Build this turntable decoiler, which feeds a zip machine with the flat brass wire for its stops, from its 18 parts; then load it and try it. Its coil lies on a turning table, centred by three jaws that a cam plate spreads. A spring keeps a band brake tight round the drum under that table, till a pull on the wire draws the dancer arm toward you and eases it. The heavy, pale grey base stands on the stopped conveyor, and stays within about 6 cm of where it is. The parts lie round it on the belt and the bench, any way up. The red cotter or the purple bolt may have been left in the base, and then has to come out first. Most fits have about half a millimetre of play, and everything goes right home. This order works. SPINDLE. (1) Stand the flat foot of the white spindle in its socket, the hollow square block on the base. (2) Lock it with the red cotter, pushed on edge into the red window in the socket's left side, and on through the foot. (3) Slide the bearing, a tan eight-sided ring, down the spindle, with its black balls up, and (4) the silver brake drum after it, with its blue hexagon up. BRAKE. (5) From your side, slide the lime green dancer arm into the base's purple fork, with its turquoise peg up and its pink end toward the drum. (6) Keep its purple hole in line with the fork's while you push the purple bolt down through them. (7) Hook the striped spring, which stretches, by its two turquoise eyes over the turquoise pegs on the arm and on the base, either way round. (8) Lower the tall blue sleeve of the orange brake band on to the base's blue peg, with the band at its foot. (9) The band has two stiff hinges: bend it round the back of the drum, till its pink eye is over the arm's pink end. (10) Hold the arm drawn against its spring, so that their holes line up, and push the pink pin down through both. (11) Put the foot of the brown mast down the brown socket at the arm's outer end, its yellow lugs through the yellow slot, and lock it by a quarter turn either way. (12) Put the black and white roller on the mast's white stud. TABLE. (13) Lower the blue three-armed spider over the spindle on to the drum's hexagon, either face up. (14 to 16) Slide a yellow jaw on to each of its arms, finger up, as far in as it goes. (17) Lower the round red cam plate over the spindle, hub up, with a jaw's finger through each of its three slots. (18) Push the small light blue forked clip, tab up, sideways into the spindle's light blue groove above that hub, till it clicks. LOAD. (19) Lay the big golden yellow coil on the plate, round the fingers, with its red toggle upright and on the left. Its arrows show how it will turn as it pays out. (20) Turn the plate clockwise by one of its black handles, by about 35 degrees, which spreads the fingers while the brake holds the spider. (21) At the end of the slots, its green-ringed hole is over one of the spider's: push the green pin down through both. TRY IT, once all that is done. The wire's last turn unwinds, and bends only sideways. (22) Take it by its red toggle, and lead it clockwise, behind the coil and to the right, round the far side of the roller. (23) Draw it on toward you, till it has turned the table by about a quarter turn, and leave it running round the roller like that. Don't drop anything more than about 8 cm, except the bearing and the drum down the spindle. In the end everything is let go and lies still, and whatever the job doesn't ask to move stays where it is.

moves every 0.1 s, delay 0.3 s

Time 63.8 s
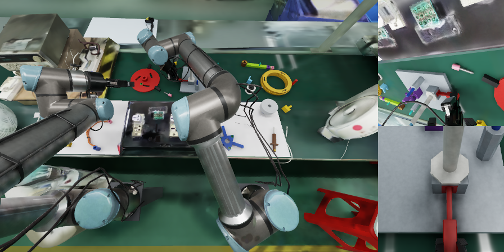C568 R482687404543590496492500400014 L435636357566562543425549544030

R509499499
R509499499
R508499499
R507499499
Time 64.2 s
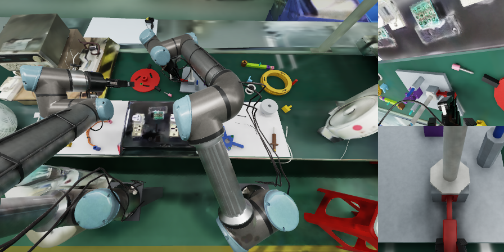C568 R485687403543590496492500400014 L435636357566562543425549544030

R507499499
R506499500
R506499500
R506499500
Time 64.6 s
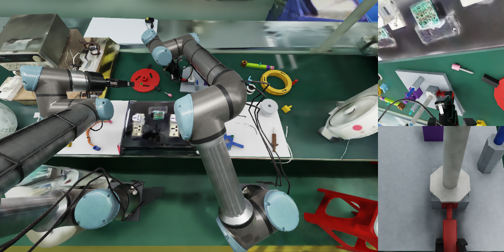C568 R487687403543590496492500400014 L435636357566562543425549544030

R504499500
R504499500
R504499500
R504499500
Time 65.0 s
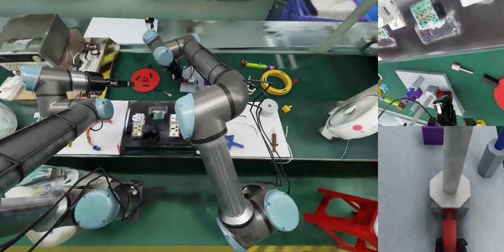C568 R489686403543590496492500400014 L435636357566562543425549544030

R504499500
R504499500
R504499500
R504499500
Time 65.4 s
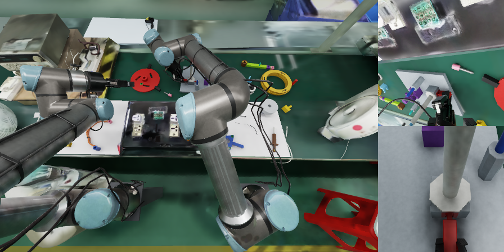C568 R490686403543590496492500400014 L435636357566562543425549544030

R505499500
R505499500
R505499500
R505499500
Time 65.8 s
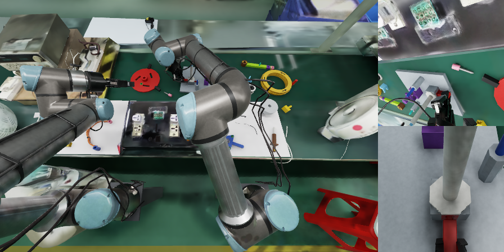C568 R490686403543590496492500400014 L435636357566562543425549544030

R505499500
R504499500
R503500500
R503500500
